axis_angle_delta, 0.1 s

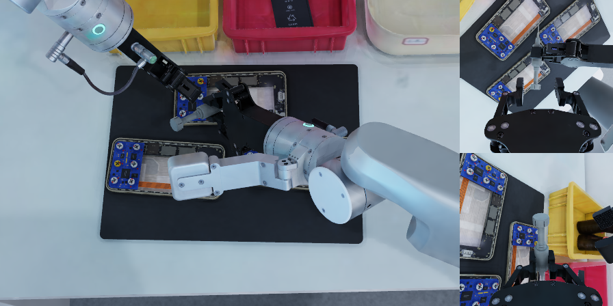R 467 93 101, 52 64 -57, 67 11 73, 15. L 467 128 182, 0 -33 -94, -64 -72 26, 39. Camera 154 -1 861, 32 9 -94, 4 -100 -8

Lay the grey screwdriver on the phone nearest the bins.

right position: 0.9 -0.2 0.1; rotation: -0.71 -0.45 0.55 23.8; gripper: 0.0
left position: -0.1 1.4 1.2; rotation: -0.92 -0.24 0.31 0.1; gripper: 4.0
